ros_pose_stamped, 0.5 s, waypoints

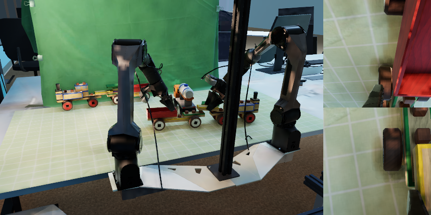R 268 -131 86, 10 59 -80, 99 -16 1, 31. L 297 44 100, -9 -48 -87, 99 -16 -1, 72. Camera -689 424 499, 88 -31 -36, -33 -94 0
right_pose: {position: {x: 0.2681, y: -0.1308, z: 0.0859}, orientation: {x: -0.724, y: -0.615, z: -0.241, w: 0.200}}
right_gripper: {position: 0.0309}
left_pose: {position: {x: 0.2971, y: 0.0445, z: 0.0998}, orientation: {x: 0.737, y: 0.628, z: -0.195, w: 0.157}}
left_gripper: {position: 0.0724}

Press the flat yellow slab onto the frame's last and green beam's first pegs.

right_pose: {position: {x: 0.2641, y: -0.1311, z: 0.0850}, orientation: {x: -0.729, y: -0.616, z: -0.224, w: 0.197}}
right_gripper: {position: 0.0193}
left_pose: {position: {x: 0.2971, y: 0.0444, z: 0.0996}, orientation: {x: 0.737, y: 0.628, z: -0.195, w: 0.157}}
left_gripper: {position: 0.0733}
